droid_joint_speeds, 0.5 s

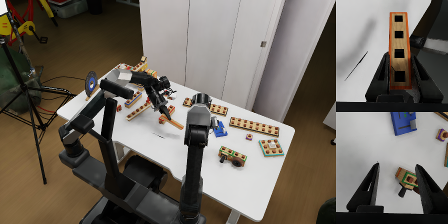R joints 22 107 -68 28 -19 -14, 360 -242 120, 50 -15 -85, 43 -82 39, 54. L joints -31 143 -116 50 -56 -16, 332 -27 106, -30 -78 -55, -23 -50 84, 31. Camera -457 -517 1042, 61 38 -69, 53 -85 0

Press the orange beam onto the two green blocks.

[0.48, -0.11, 0.36, -0.59, -0.24, 0.00, 0.43, 0.06, -0.04, -0.03, 0.26, -0.05, -0.51, 1.00]
